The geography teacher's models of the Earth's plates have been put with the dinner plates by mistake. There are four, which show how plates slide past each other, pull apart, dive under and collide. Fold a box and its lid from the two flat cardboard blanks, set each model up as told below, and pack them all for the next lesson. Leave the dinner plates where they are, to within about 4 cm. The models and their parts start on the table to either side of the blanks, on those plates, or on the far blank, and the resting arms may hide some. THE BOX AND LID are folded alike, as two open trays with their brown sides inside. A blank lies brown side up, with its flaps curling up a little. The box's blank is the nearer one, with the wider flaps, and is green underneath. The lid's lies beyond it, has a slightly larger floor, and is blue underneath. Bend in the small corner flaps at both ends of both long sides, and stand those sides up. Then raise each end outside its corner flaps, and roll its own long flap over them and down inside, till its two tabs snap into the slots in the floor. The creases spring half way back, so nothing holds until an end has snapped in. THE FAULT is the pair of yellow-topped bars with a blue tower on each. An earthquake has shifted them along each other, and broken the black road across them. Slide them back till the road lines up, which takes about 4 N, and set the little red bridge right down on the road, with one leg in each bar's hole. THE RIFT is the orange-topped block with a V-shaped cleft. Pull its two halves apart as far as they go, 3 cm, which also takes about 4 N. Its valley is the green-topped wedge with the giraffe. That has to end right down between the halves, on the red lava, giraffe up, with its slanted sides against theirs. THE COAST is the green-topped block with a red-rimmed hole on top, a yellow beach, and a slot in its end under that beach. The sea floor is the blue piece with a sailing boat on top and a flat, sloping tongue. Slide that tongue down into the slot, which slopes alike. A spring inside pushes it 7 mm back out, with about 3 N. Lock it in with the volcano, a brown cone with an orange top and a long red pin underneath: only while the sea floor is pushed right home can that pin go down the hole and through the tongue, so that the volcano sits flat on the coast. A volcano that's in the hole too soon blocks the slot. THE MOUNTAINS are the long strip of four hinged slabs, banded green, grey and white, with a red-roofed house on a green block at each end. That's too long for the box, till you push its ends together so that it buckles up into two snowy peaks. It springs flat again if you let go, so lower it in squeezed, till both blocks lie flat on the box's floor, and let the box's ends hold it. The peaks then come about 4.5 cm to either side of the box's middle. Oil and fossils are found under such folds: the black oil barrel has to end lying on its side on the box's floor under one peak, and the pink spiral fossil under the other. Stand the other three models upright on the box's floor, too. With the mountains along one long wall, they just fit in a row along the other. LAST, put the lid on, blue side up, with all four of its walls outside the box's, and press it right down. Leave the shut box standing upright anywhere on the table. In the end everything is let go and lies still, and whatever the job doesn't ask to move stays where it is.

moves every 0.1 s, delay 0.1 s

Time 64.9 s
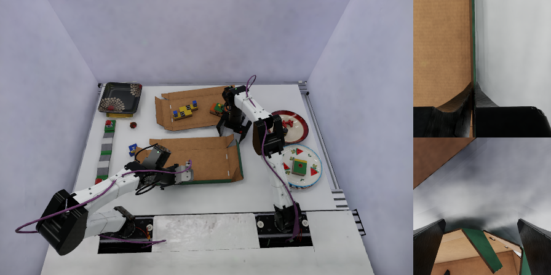C559 R534736392499599486588494453092 L479730334561579508502509400002

R503498493
R503498493
R503498494
R503498493
R503498493
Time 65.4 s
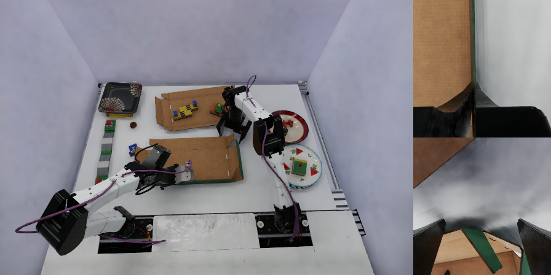C559 R534736392500599486588494453092 L479730334561579508502509400002

R503497493
R503497494
R503497494
R503497493
R503497494
R503497493
R503497493
R503498493
R503498493
R503497493
R503498493
R503498493
R503497493
R503498493
R503497494
R503498493
R503497493
R503498493
R502496493499498498500
R502495492499497498500
R502492491499497498500
R502489490499496498500
R502486488499496498500
R503483487499495498500
R503480485499495499500
R503477483499494499500
R503474481500494501500
R503473479500494502500
R503476476502494507500
R502479474504494510500
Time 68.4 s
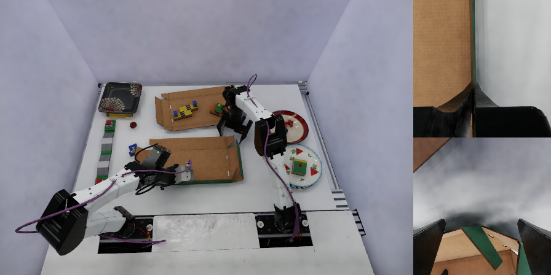C559 R535733390499599490589496454092 L479730334561579508501509400002

R501485472505494512500
R500489471504495513500
R499495472502495512500
R500499473500495509500
R500502474498495507500
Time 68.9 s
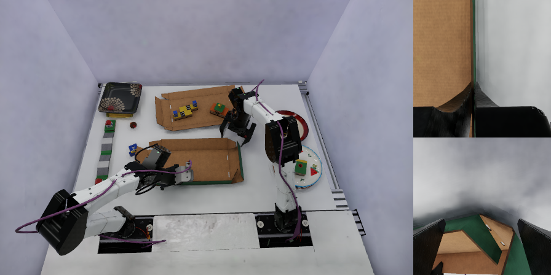C559 R535730385487599501588512454092 L479730334561579507501508400002

R501502476496495505500
R501503473495494504500
R502502473495495503500
R503500474497495503500
R502496478499496503500
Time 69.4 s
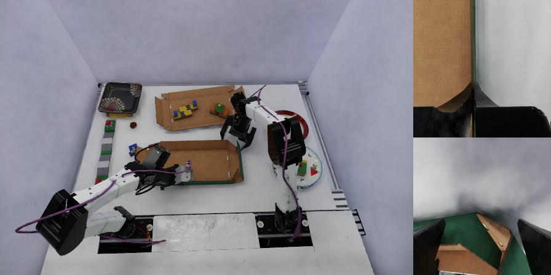C559 R535733380484599498589514456092 L479730334561579507501508400002

R501493484500496503500
R501492489501497502500
R501493491501497502500
R501493491501497502500
R501493491500497502500
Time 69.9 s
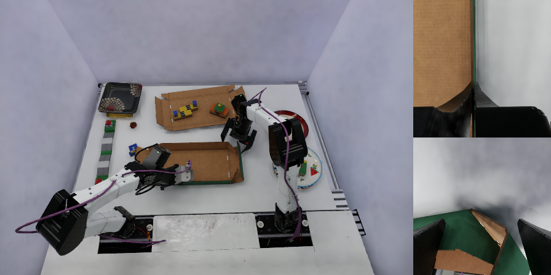C559 R536733379483598498589515456092 L479730334561579507501508400002

R501493491500497502500
R501492490500497502500
R501492491500497502500
R501493490500497502500
R501493491500497502500
R501492491500497502500
R501493490500497502500
R501492491500497502500
R501493490500497502500
R501492491500497502500
R501493490500497502500
R501493490500497502500
R501493490500497502500
R501493491500497502500
R501492491500497502500
R501493492500497501500
R500493493500497501500
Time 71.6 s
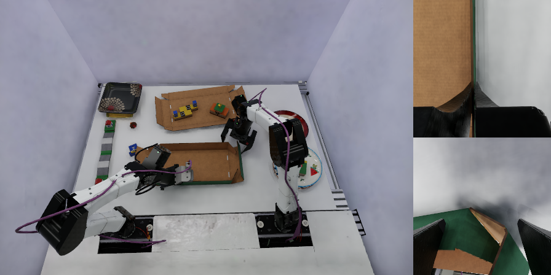C559 R536733378482598498589515456092 L479730334561579507501508400002

R501493493
R501493493
R501493493
R499494488
R498496484500499501500
R494496484
R490496487
R486496488497500499500
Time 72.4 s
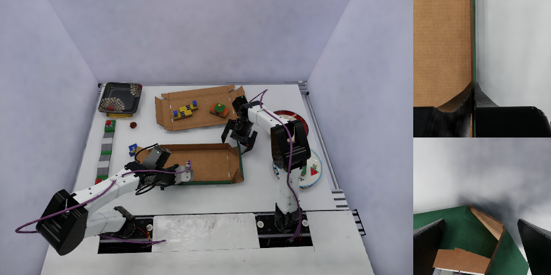C559 R536732377482598500589516457092 L479730334561579507501508400002

R482496488496500498500
R479494488495500496500
R478493490494500495500
R477493491493500495500
R478498490491500494500
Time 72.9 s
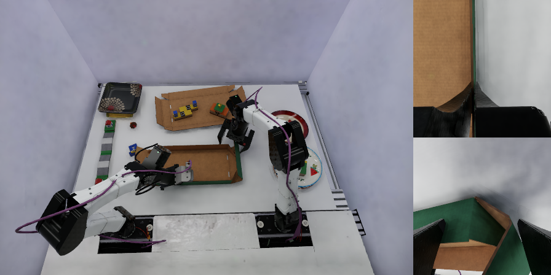C559 R531729376488599501590511458092 L479730334561579507501508400002

R478502489490501494500
R477503488491501494500
R481503488492501496500
R482504489493502497500
R483505490493502497500
